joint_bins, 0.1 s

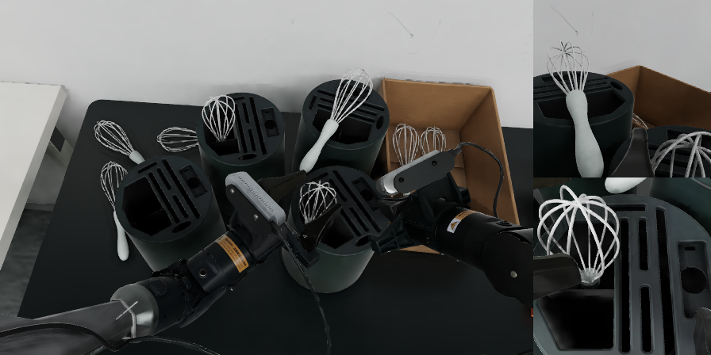R joints 26 86 -59 17 27 -24, 353 -93 251, 53 40 -75, 60 -80 -1, 0. L joints -33 98 -36 9 -54 -10, 350 11 267, 73 -68 -7, -68 -73 8, 63. Camera 86 44 800, 47 6 -88, 13 -99 0

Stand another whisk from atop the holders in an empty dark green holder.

131 132 118 118 133 150 34 129 116 121 119 150 126 174
